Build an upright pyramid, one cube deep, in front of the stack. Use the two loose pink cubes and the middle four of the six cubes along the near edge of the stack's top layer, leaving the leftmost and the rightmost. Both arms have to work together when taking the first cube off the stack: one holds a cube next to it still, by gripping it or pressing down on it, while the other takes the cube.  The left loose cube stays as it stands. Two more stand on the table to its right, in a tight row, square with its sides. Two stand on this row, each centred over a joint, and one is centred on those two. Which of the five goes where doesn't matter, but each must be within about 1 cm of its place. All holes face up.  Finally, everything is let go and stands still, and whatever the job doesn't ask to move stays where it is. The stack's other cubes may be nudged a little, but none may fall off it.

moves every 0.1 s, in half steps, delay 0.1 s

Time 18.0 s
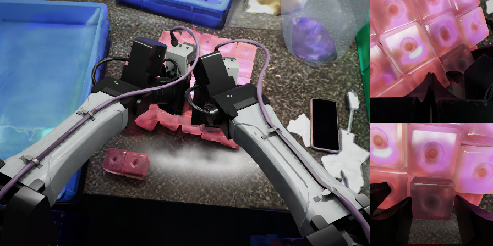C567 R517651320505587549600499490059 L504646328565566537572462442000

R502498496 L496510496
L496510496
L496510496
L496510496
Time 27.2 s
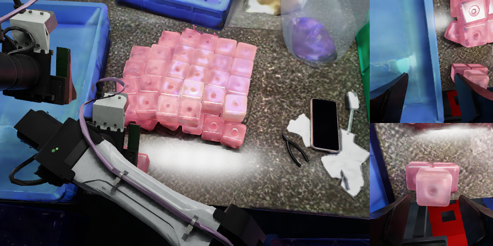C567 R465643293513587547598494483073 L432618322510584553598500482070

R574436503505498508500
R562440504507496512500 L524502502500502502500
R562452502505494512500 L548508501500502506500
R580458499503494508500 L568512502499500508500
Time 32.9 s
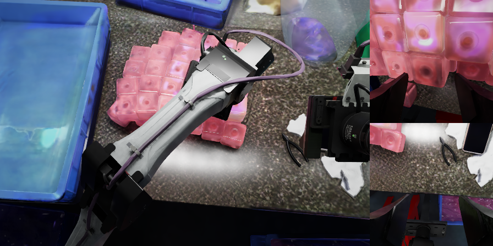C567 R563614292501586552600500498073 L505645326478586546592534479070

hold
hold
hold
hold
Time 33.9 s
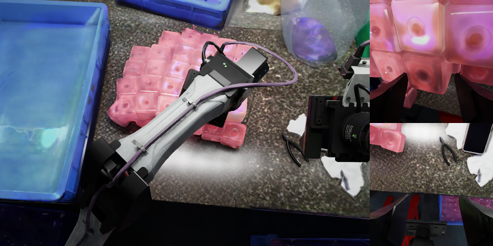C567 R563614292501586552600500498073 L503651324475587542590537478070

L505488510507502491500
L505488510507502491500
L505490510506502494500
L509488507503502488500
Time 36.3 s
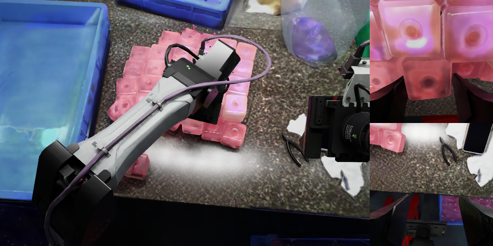C567 R563614292501586552600500498073 L505653324504592539597506476062

hold
hold
hold
L498500500500498502474
L498500500500498502474
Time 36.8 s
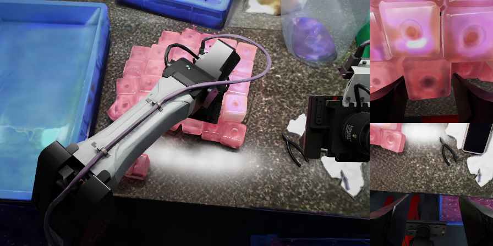C567 R563614292501586552600500498073 L505653324504592539597505476052

L498500500500500502484
L500500500500500500490
L500500498500500500490
L500500498500500500490
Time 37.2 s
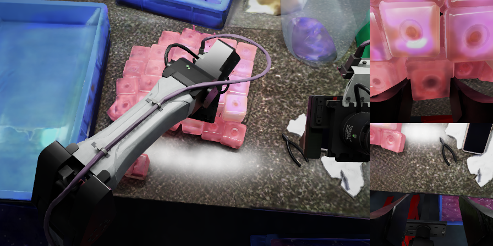C567 R563614292501586552600500498073 L505653324504592539597505476047

L503480492
L507458484
L506450470500512500490
L503446458500524500490
L499464448498538500490
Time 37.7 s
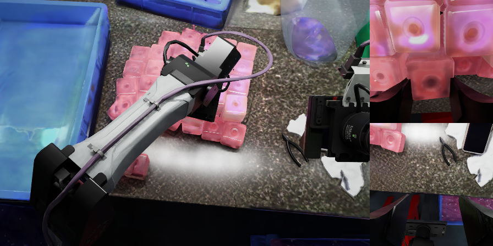C567 R563614292501586552600500498073 L505647323506591541597505475047

L492492440494548502490
L486520441492554505490
L491532451494558502490
L493528458496560500490
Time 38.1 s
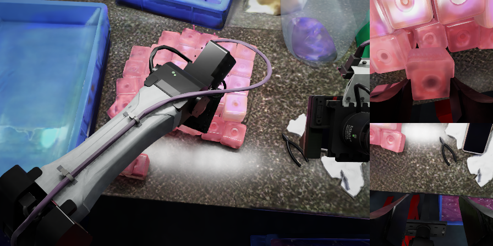C567 R563614292501586552600500498073 L501646314513593536589505454047

L496522466500560496490
L494520468502560494490
L490522469500560494490
L486524473500560496490
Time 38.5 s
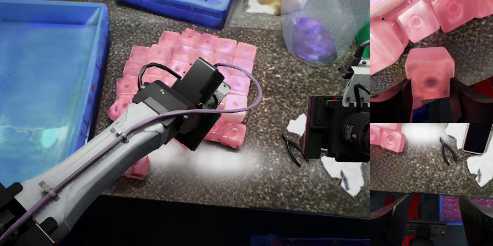C567 R563614292501586552600500498073 L499649307523593529573504431047

L484526475500560496490
L482530471500560496490
L482530469500560494490
L482530471500560494490
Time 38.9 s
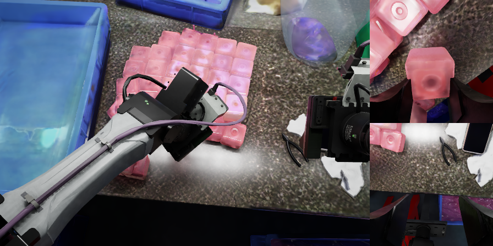C567 R563614292501586552600500498073 L495652303529593522555503416047

L482530471498560494490
L482530469498562494490
L480532465498562494490
L478534463498562494490
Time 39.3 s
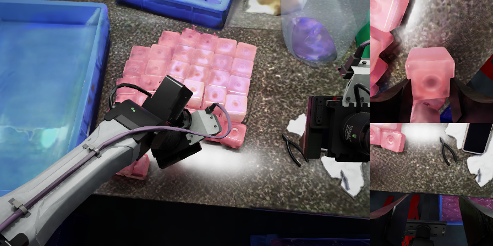C567 R563614292501586552600500498073 L490656298535593512528502404047

L476534464496562494490
L476534464496558494490
L476534464494552494490
L477530461492546497490
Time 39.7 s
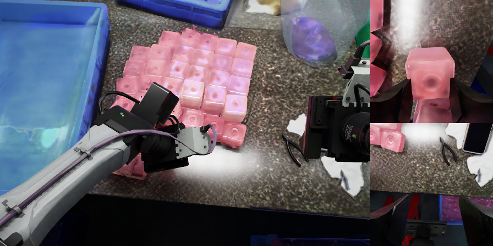C567 R563614292501586552600500498073 L485660295538592503503503400047

L488522469492534497490
L488520471492526497490
L486522469490520497490
L482526467488516499490
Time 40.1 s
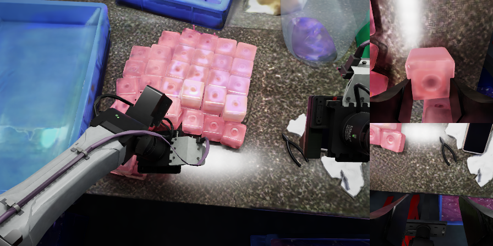C567 R563614292501586552600500498073 L484662295539592500489505401046

L482524469488516499490
L484522469488516499490
L484524469488514499490
L486520469488512499490
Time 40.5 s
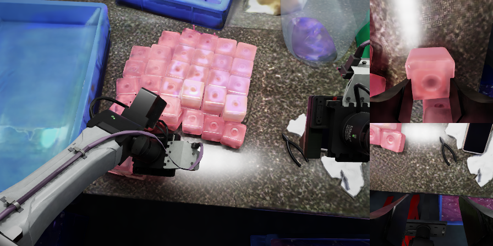C567 R563614292501586552600500498073 L481664294539592498484505401046

L490518469488508499490
L494514472488506499490
L496512472488504499490
L496512474488504499490
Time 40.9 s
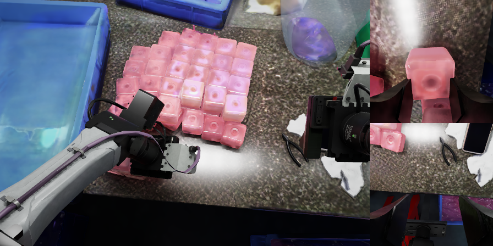C567 R563614292501586552600500498073 L481664294539592497481505402046

L496512474488502499490
L496510476488502499490
L497508480490502501490
L497506486492500501490
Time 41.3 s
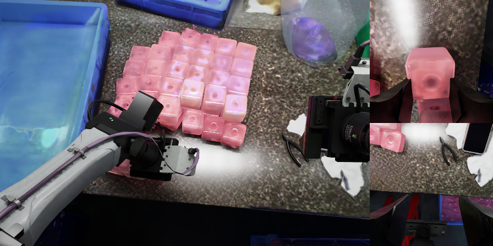C567 R563614292501586552600500498073 L481665292540591494480502402046

L497504490
L498504494
L498504498
L498504500
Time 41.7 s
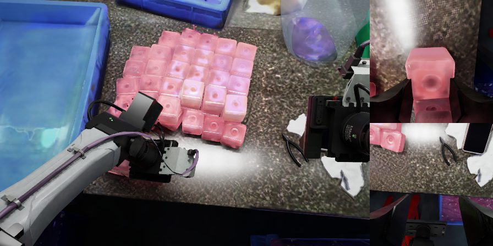C567 R563614292501586552600500498073 L480665291540591492480500402046

hold
hold
hold
hold
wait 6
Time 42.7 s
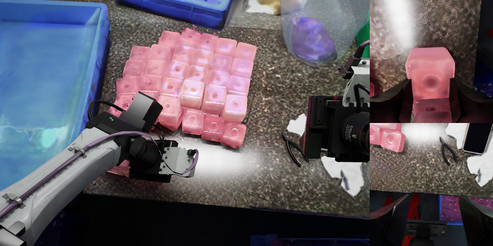C567 R563614292501586552600500498073 L480666290540591491480499402046

hold
L500502502
L500506502
L500506502502500500527
L502504502502500500527
L502502502502500500520
L502500504
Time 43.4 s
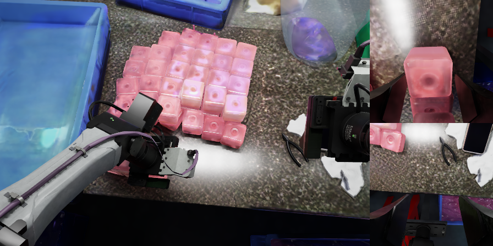C567 R563614292501586552600500498073 L480666290539591491480499402071

L502502504
L502500504
L502500504
L502476504
L502450504
L502426506506486502500
L503402510510474501500
L503398514514460503500
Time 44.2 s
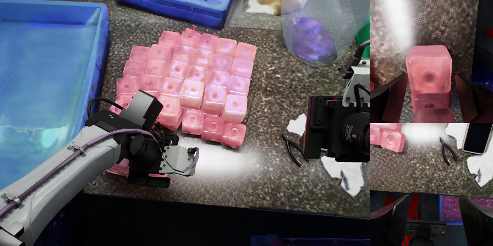C567 R563614292501586552600500498073 L480662291540591492484499401072

L501404516514454505500
L504420524515450509500
L502430532515446509500
L505436544517444509500
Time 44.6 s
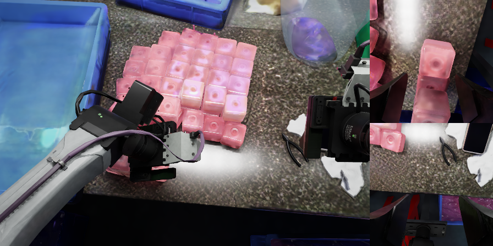C567 R563614292501586552600500498073 L482652294538592505505503400072

L508438554518442507500
L510442563518442507500
L513452571518442507500
L515464575517442509500
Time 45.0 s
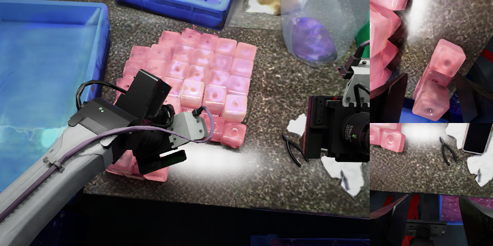C567 R563614292501586552600500498073 L483645301532593520530509405072

L515472577517444509500
L518470583521444509500
L520466587523442509500
L520464587524442506500
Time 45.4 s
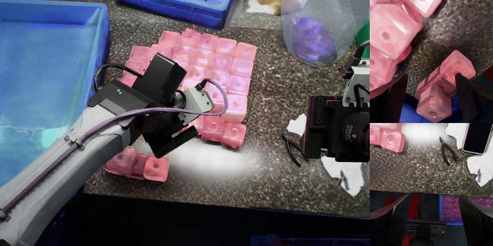C567 R563614292501586552600500498073 L486644310522593529552514416072

L520464585522442507500
L513470577523442509500
L511472573521442509500
L506482562521442511500
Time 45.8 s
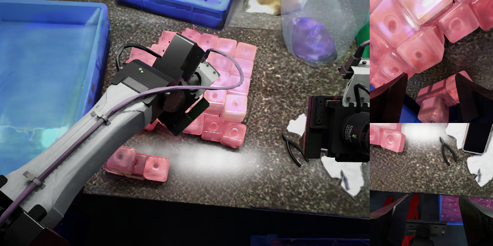C567 R563614292501586552600500498073 L490643322511591540571521433072

L504484554519444511500
L498484536517456509500
L498486530517460509500
L496486526517462509500
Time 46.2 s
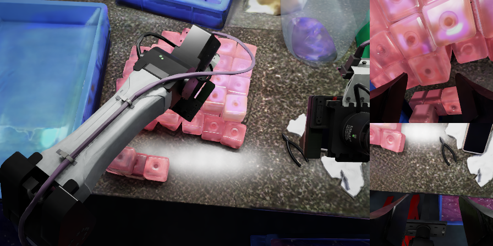C567 R563614292501586552600500498073 L491644328500590545582525449072

L500488530517464509500
L500488524514470507500
L497490518514472507500
L497490516514472507500
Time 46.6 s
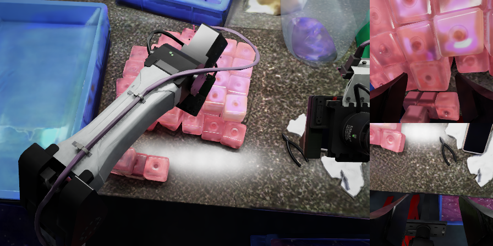C567 R563614292501586552600500498073 L492645331492588547588528463072

L499492518517470509500
L499494520517470509500
L497492516514478507500
L497484512513484507500
